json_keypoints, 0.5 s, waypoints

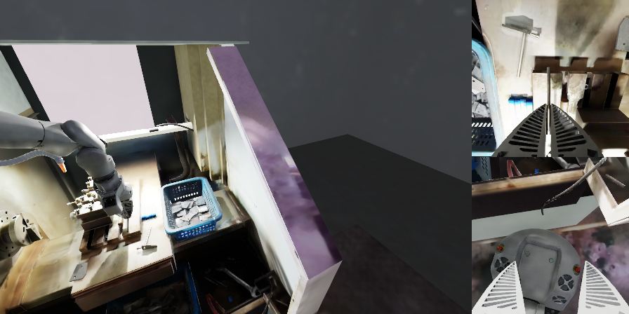R 200 -62 -207, 20 6 -98, 26 -97 0, 119. L 598 460 69, 22 10 -97, -43 90 0, 4. Base. Camera 52 26 647, 87 0 -50, -1 -100 -1
{"right": {"points": [176.2, -69.3, -89.3, 182.0, 4.6, -206.5, 218.4, -129.6, -206.9]}, "left": {"points": [571.2, 447.9, 185.1, 592.7, 471.1, 68.7, 603.0, 449.4, 68.8]}, "base": [0.0, 0.0, 0.000]}

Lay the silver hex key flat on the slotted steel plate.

{"left": {"points": [580.6, 450.6, 177.8, 603.7, 471.5, 61.4, 612.1, 453.3, 61.6]}}
